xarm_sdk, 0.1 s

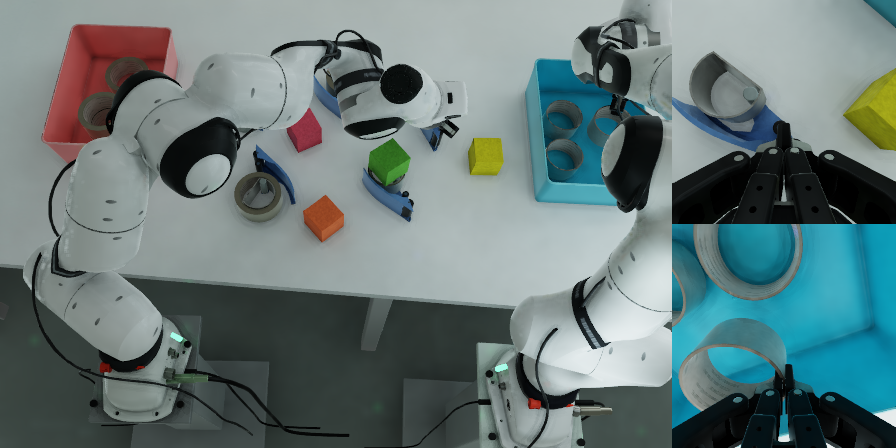R 563 -572 97, -8 -23 -97, 94 -35 1, 5. L 511 -186 72, 38 -35 -86, -67 -75 1, 0. Camera -246 -4 1195, 40 2 -92, 8 -100 1
right.set_servo_cartesian([563.3, -571.6, 97.3, 179.5, 13.8, 69.4])
right.set_gripper_position(46)
left.set_servo_cartesian([511.1, -185.8, 72.5, 179.5, -30.8, -41.5])
left.set_gripper_position(1)

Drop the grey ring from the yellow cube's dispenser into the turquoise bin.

right.set_servo_cartesian([561.8, -570.2, 98.0, 179.6, 13.8, 69.4])
right.set_gripper_position(0)
left.set_servo_cartesian([509.1, -182.0, 64.6, 179.6, -29.9, -41.4])
left.set_gripper_position(0)
